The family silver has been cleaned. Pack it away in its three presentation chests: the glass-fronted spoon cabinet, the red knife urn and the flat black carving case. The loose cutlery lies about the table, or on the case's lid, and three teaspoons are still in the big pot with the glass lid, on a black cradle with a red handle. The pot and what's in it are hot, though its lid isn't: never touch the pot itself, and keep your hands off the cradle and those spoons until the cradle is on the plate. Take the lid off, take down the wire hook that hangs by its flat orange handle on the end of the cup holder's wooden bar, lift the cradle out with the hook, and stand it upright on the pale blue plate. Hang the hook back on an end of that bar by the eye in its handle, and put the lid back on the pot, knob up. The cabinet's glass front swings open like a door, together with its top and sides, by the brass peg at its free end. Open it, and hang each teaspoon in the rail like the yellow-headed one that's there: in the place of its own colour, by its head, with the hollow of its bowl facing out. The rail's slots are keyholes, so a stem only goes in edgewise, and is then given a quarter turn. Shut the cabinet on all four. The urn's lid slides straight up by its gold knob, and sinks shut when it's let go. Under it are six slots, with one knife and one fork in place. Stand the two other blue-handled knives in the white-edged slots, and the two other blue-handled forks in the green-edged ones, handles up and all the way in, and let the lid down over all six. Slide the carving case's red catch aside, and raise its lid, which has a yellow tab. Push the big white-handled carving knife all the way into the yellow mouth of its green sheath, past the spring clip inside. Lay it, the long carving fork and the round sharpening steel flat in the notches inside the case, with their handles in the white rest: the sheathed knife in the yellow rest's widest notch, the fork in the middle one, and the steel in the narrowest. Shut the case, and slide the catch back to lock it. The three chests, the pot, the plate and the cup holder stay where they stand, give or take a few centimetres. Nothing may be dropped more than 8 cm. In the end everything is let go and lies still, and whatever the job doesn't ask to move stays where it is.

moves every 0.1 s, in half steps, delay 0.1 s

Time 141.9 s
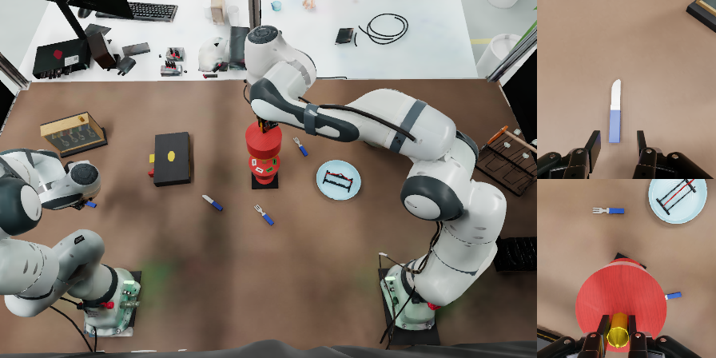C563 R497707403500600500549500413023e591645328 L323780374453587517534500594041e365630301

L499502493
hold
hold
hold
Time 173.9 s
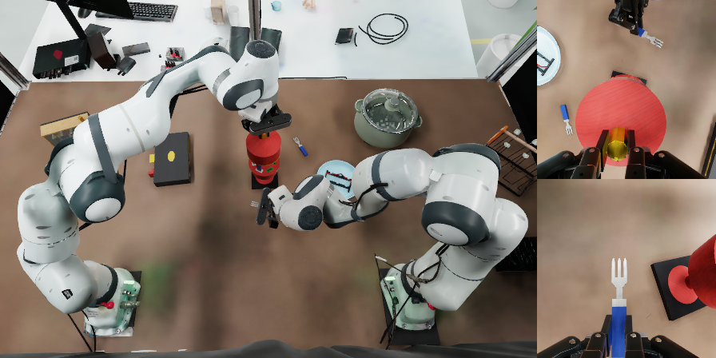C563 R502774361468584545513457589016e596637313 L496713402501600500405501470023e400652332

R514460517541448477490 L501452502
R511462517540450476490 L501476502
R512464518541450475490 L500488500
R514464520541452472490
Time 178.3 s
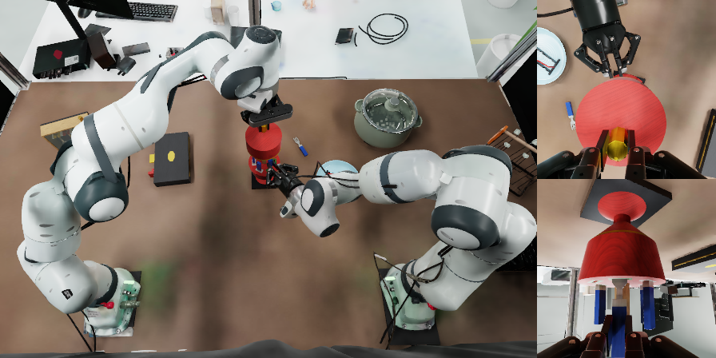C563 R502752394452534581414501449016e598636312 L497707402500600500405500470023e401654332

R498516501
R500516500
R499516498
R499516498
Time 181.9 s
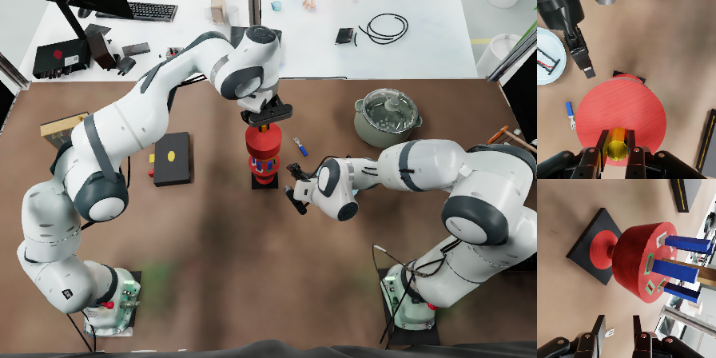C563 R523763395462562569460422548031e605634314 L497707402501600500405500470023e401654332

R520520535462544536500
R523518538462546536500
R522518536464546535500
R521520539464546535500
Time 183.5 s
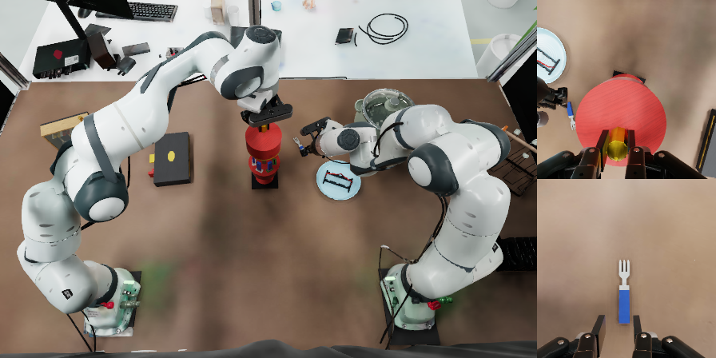C563 R543781428477587545589500545031e606648340 L497707402501600500405500470023e401654332

hold
hold
hold
hold
R499510506502500499511
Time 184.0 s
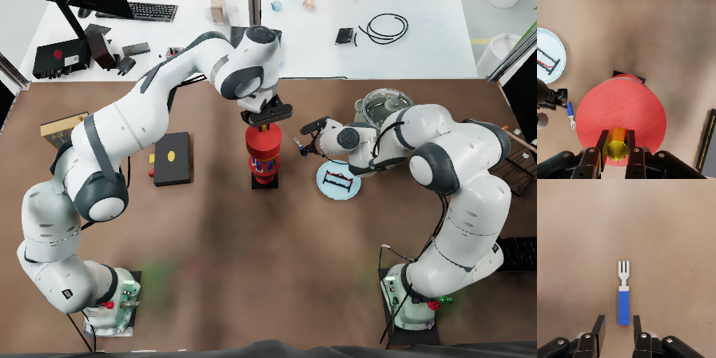C563 R543781428477587545589500545031e605649341 L497707402501600500405500470023e401654332

R497522513502500499511
R487544526500500500508
R484558534
R487552531
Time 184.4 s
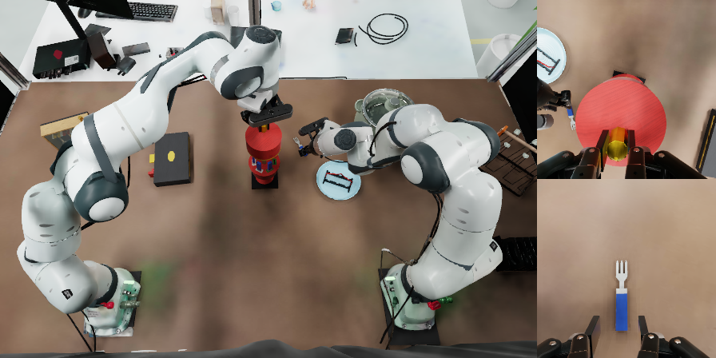C563 R542789432478587544589499545042e602653345 L497707402501600500405500470023e401654332

R488536523
R491522515
R493522513
R495514509
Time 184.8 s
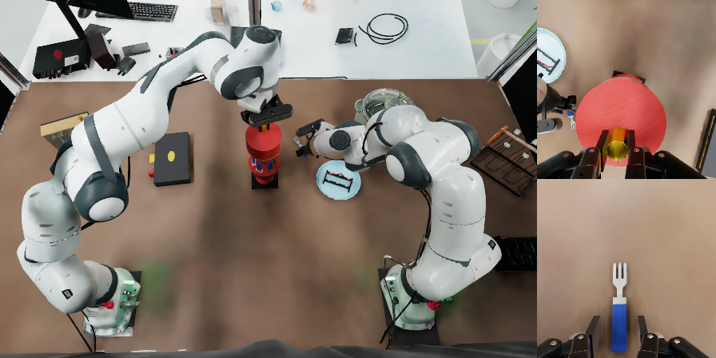C563 R540795435478587545589499545041e598659349 L497707402501600500405500470023e401654332

R497504505
hold
hold
hold
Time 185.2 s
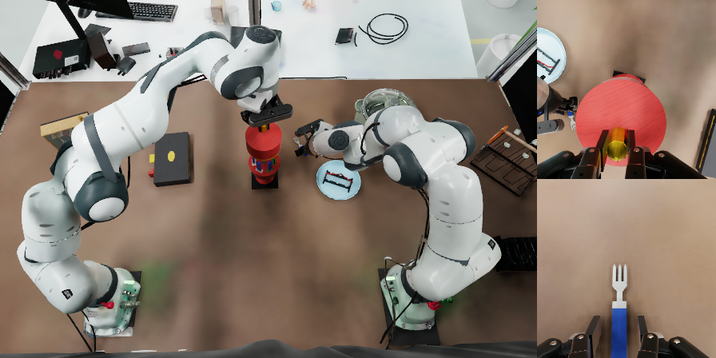C563 R540796436478587545589499545041e597660350 L497707402501600500405500470023e401654332

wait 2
R500500500500500500460
R500500500500500500460
R500500500500500500461
R500500500500500500470
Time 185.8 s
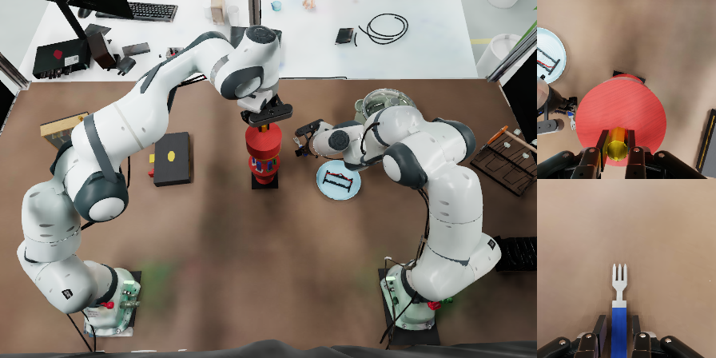C563 R540796436478587545589499545020e598660350 L497707402501600500405500470023e401654332

R500482500500500500480
R500464500500500500485
R502448496496508508485
R501446489493516516485
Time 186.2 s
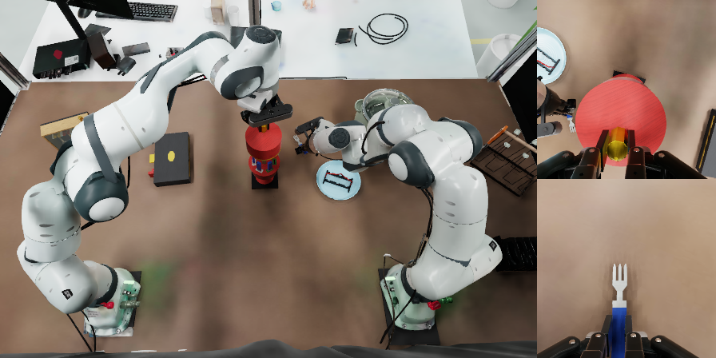C563 R539789436477586545591502542015e603656348 L497707402501600500405500470023e401654332

R498444478482528532490
R493440469476538543490
R495442463468538546490
R491444461465540546490
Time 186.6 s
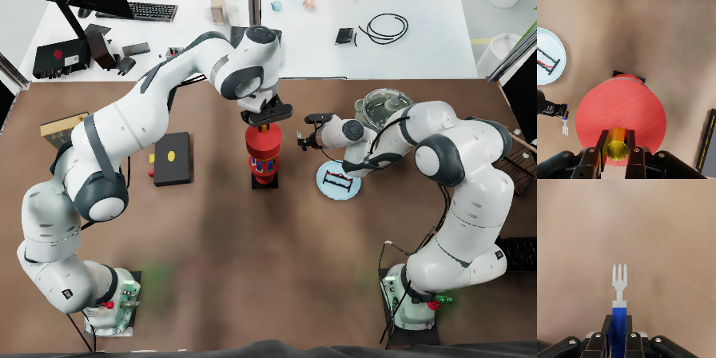C563 R538777431464585539593532516015e617651346 L497707402501600500405500470023e401654332

R486442460459544551490
R489440458458544550490
R486444454454542548490
R483448457453538543490
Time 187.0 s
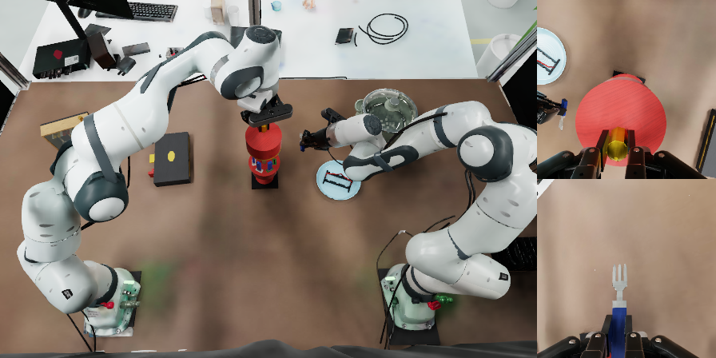C563 R535766423446579529574561471015e638652346 L497707402501600500405500469023e401654332

R480452459452536539490
R481452461450534537490
R480452459446532536490
R481452461446532536490
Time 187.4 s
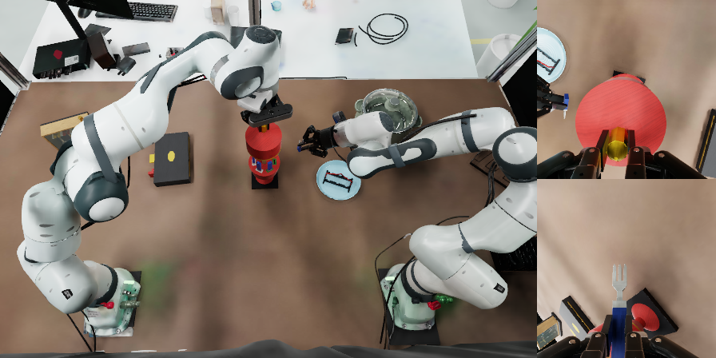C563 R531757414431570517542558430015e656659346 L497707402501600500405500469023e401654332

R477454462444530532490
R473454460443528531490
R467454465440524528490
R466458468439524526490
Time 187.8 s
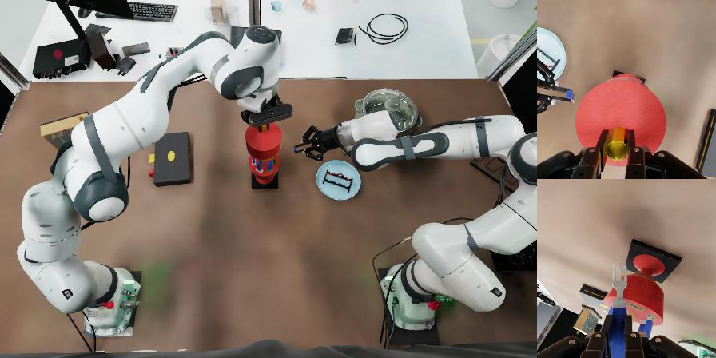C563 R526748406419558506512526404015e666667347 L497707402501600500405500469023e401654332

R458468477452516521490
R454476488467510514490
R446488497484504505490
R441494504
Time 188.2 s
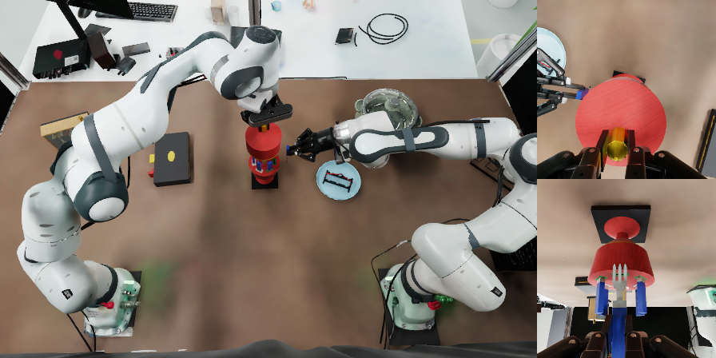C563 R516744402413550498503500400015e666672351 L497707402501600500405500469023e401654332

R448498506
R457498504
R481496505
R497496505
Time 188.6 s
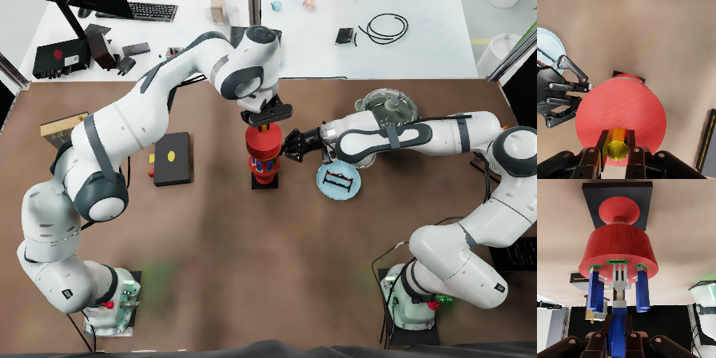C563 R507744402413550498503500400015e659672355 L497707402501600500405500469023e401654332

R505496503
R504496502
R501496502
R501496502
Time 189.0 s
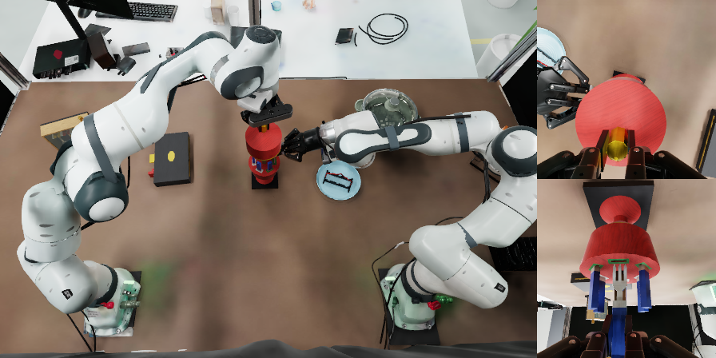C563 R507744403413550498502501400015e659672355 L497707402501600500405500469023e401654332

hold
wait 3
R498504501500502503490
R498508504
R498508501
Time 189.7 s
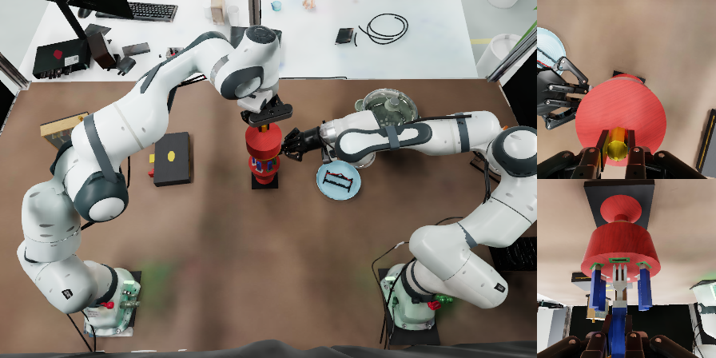C563 R508744403413549499502500400015e659672355 L497707402501600500405500469023e401654332

R497504500
R497506500
R498512501
R498518501
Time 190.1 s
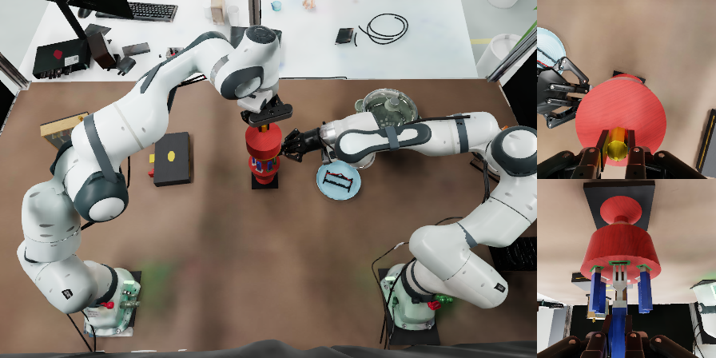C563 R508746403413549499502500400015e659674356 L497707402501600500405500470023e401654332

R498518501
R497516503
R497512503
R497512503
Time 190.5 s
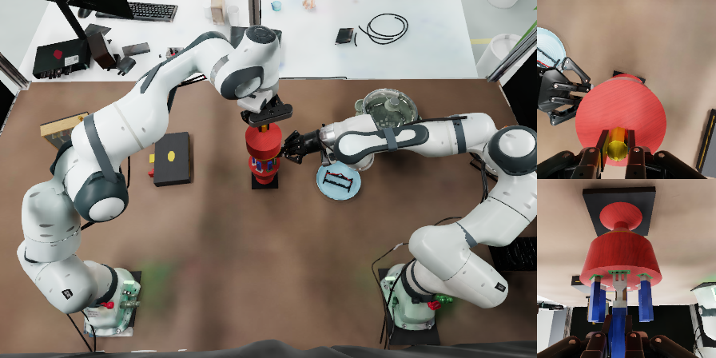C563 R508749403413549499502500400015e659675357 L497707402501600500405500470023e401654332

R497514500
R497516500
R498516501
R497516503
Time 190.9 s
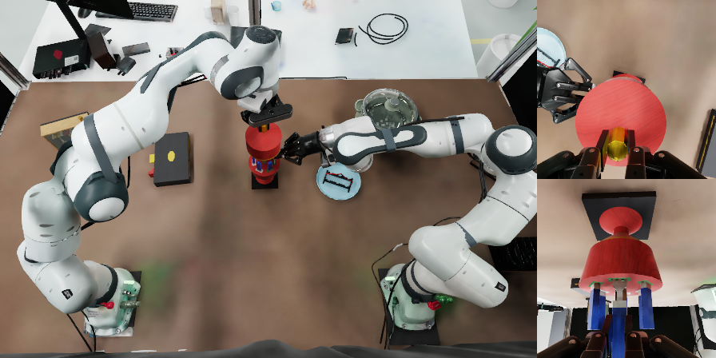C563 R508751403413549499502500400015e658677358 L497707402501600500405500470023e401654332

R497516503
R497516503
R497516500
R497516500
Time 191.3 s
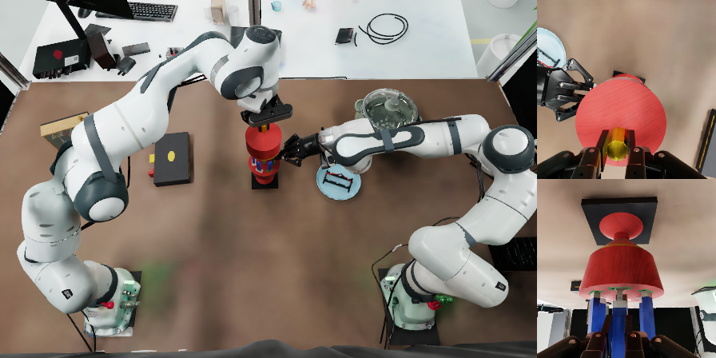C563 R508754403413549499502500400015e658679359 L497707402501600500405500470023e401654332

R497516500
R497516503
R497516503
R497514503
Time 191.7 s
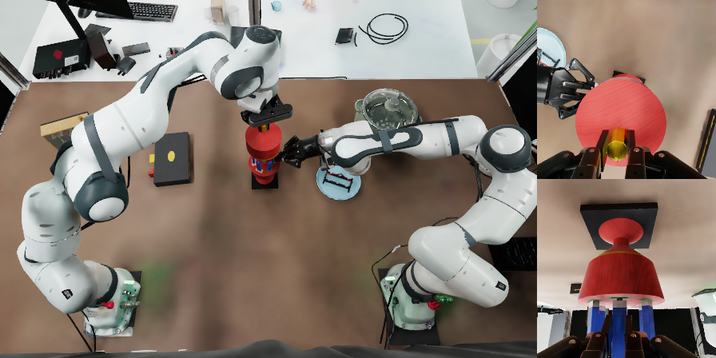C563 R508757403413549499502500400015e658680360 L497707402501600500405500470023e401654332

R497506500
R497504500
R497504500
R497504500
R497504500
R497504500
R500500500
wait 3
R500500500500500500516
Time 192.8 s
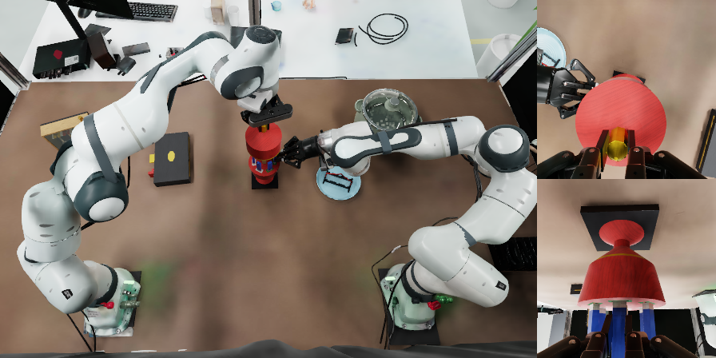C563 R507757403413549499502501400015e658681360 L497707402501600500405500469023e401654332

R500500500500500500516
R500500500500500500516
R500500500500500500509
R516496500
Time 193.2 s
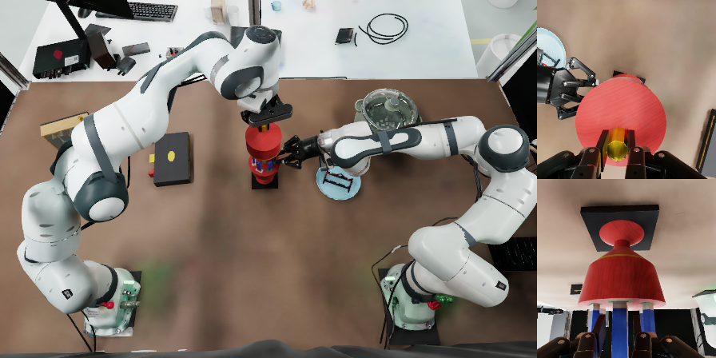C563 R508757403413549499502501400031e659681360 L497707402501600500405500469023e401654332

R533492499
R561482499
R577476497
R557452498 L500516500
